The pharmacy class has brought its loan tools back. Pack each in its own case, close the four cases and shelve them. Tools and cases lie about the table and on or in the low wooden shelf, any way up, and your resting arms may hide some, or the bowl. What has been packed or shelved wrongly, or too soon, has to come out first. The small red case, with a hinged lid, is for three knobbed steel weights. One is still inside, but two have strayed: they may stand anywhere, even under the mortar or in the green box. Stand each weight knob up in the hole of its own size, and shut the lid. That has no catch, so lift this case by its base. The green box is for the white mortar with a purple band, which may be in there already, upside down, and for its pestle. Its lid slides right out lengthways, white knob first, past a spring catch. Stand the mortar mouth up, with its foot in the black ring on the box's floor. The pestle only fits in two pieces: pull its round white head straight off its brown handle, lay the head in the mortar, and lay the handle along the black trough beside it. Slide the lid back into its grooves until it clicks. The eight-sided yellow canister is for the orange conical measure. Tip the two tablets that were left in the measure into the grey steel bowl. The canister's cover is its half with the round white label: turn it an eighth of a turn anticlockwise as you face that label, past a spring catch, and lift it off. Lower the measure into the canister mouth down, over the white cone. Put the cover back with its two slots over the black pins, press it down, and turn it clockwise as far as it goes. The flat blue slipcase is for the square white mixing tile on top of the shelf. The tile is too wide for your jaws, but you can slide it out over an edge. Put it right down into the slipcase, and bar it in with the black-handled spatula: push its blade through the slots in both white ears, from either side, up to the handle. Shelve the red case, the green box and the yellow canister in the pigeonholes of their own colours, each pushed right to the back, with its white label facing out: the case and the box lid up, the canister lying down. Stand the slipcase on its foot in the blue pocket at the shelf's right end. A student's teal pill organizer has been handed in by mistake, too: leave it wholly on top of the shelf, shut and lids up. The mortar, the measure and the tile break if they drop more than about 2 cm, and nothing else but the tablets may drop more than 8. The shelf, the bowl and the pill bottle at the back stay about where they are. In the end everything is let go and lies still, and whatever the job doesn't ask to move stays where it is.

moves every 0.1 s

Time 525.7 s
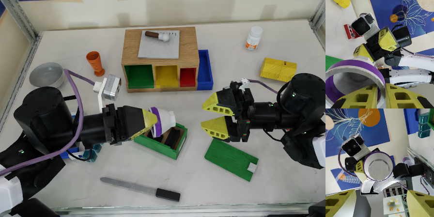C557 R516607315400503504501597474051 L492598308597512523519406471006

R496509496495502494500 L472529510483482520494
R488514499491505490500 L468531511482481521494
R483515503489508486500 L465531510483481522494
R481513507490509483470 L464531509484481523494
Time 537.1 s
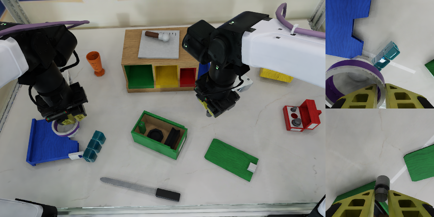C557 R525629332496600505557506418012 L439623323501600500590499544006

R550484500500509500490
R550484500500508500490
R548485500500507500490
R549486499500507500490
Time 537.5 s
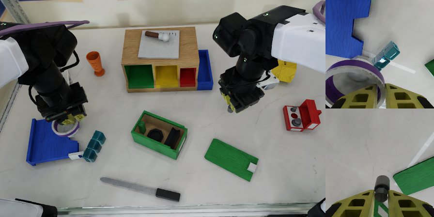C557 R542629335497600505544506411012 L439623323501600500590499544006

R549487498500507500490
R548488497500507500490
R548489497499508500490
R547490497499508500490
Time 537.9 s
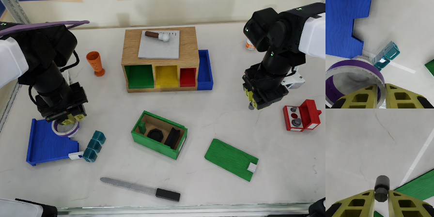C557 R557629337499600504533504406012 L439623323501600500590499544006

R545490497499508500490
R545491496499508500490
R545491496500509500490
R545492496500510500490
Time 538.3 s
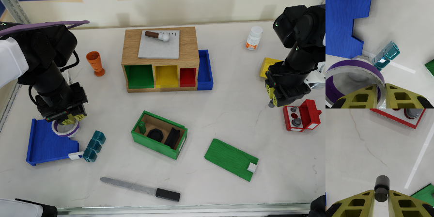C557 R571630339500600502521502402012 L439623323501600500590499544006

R544494497500512501490
R543496499500513501490
R539498499500513501490
R534504500499515501490
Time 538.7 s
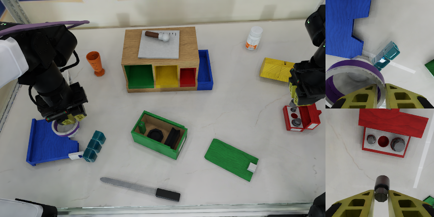C557 R584631339500600502506502400012 L439623323501600500590499544006

R528510502499517501490
R519510503499514501490
R512512502500511501490
R508512502501507500490
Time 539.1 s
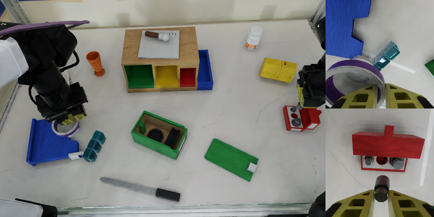C557 R590635339500600499492499400012 L439623323501600500590499544006

R507513501501506500490
R506508501501505500490
R506505502502503500490
R505504501502502500490
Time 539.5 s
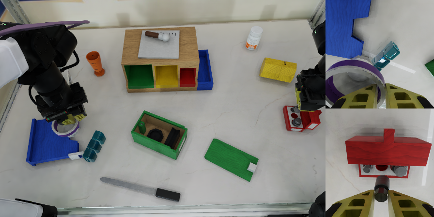C557 R591639339500600499490499401012 L439623323501600500590499544006

R505506500
R504504500
R504504500
R504504500
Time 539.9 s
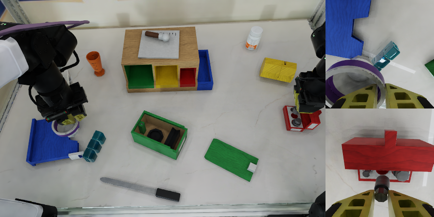C557 R591642339500600500490500401012 L439623323501600500590499544006

R504505498500502501490
R504503499
R504500499
R504498499
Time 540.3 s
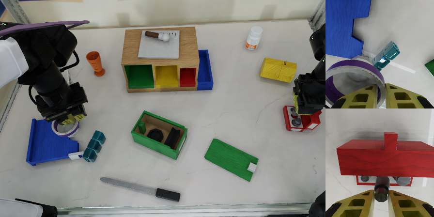C557 R591643339500600499489499401012 L439623323501600500590499544006

R503497499
R503497499
R503497498
R502497498
R501497499
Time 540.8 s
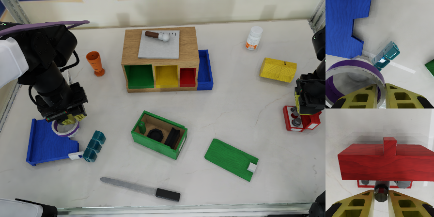C557 R592643339500600499488499401012 L439623323501600500590499544006

R499497499
R498498499
R498498499
R499498499
R499498499
R499498499
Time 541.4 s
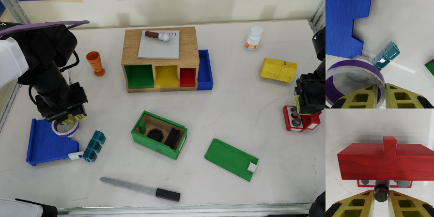C557 R592643339499600500488500401012 L439623323501600500590499544006

R500498499
R500498499
R500498499
R500498499
R500498499
R500498499
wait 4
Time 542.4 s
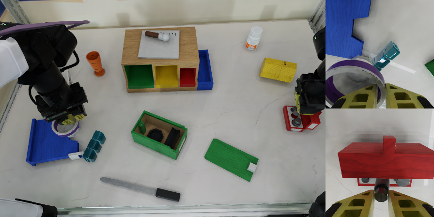C557 R592643339499600500488500401012 L439623323501600500590499544006

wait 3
R501503500
R501505499
R501505499
R501504501
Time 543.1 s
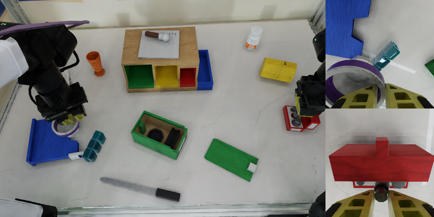C557 R592644338499600498488498401012 L439623323501600500590499544006

R501502503
R501502504
R501502504
R501502504
R501502504
R501502504
R501501504
R501501504
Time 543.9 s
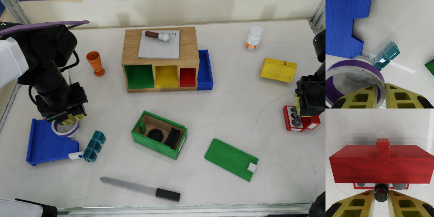C557 R592644338499600499487499401012 L439623323501600500590499544006

R500501503
hold
hold
hold
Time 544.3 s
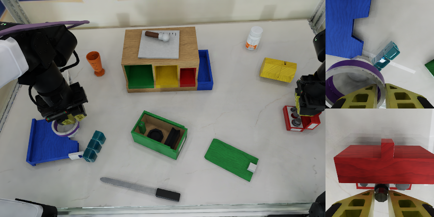C557 R592644339499600500488500401012 L439623323501600500590499544006

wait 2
R500502500
R500504500
R500504500
R500504500
R500504500
R500503499
R500503499
R500504499
R500503499
R500503499
R500503499
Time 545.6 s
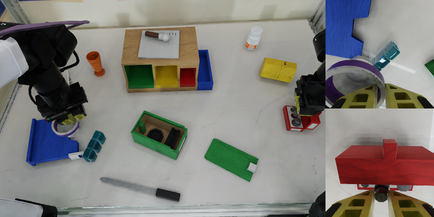C557 R592645339499600500488500401012 L439623323501600500590499544006

R500502499
hold
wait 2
R500502500
R500504500
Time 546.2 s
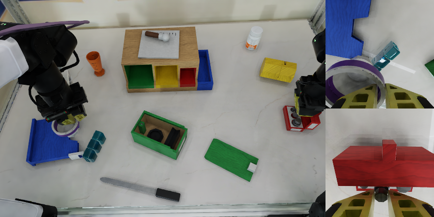C557 R592645339499600500488500401012 L439623323501600500590499544006

R500506500
R500506501
R500507501
R500500500
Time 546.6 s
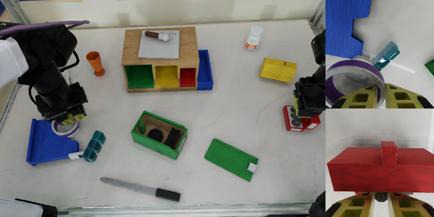C557 R592647339499600500488500401012 L439623323501600500590499544006

R500500500
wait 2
R501497499
R502495498
R502496498
R502496498
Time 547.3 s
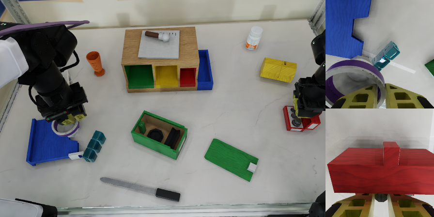C557 R593647339499600500488500401012 L439623323501600500590499544006

R501496498
R501496498
R501496498
R501496498
R501496498
R501496498
R500496499
R500496499
R500496500
R500496500
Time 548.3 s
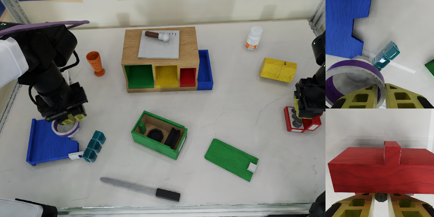C557 R593647338499600499488499401012 L439623323501600500590499544006

R500496501
R500497502
R500497502
R501498503
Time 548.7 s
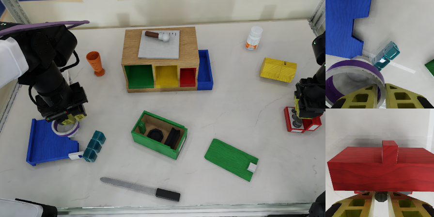C557 R593646338499600498488498401012 L439623323501600500590499544006

R501498503
R501499503
R501500502
R500500502
R500500502
R500500502
R500500502
R500500502
R500500502
R501502502
R500505503
R500507502
